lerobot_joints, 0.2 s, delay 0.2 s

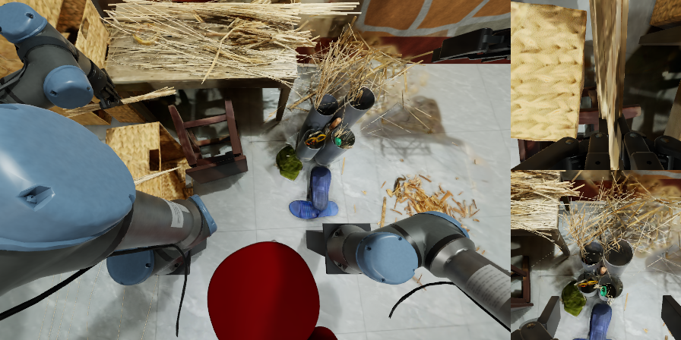R joints -72 -53 -111 -76 82 15, 375 -358 859, 51 2 -86, 2 -100 -2, 88. L joints -56 -93 -119 -54 89 -71, 472 457 554, 8 2 -100, 96 25 8, 10. Camera 82 14 1183, 24 -1 -97, 0 -100 1
{"right_j1.pos": -71.7, "right_j2.pos": -53.1, "right_j3.pos": -111.3, "right_j4.pos": -75.8, "right_j5.pos": 82.3, "right_j6.pos": 14.6, "right_grip.pos": 100, "left_j1.pos": -55.8, "left_j2.pos": -93.2, "left_j3.pos": -118.9, "left_j4.pos": -53.7, "left_j5.pos": 88.7, "left_j6.pos": -71.1, "left_grip.pos": 11}

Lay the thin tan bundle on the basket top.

{"right_j1.pos": -71.7, "right_j2.pos": -53.1, "right_j3.pos": -111.3, "right_j4.pos": -75.8, "right_j5.pos": 82.3, "right_j6.pos": 14.6, "right_grip.pos": 100, "left_j1.pos": -38.4, "left_j2.pos": -74.7, "left_j3.pos": -143.8, "left_j4.pos": -47.8, "left_j5.pos": 87.8, "left_j6.pos": -57.9, "left_grip.pos": 0}
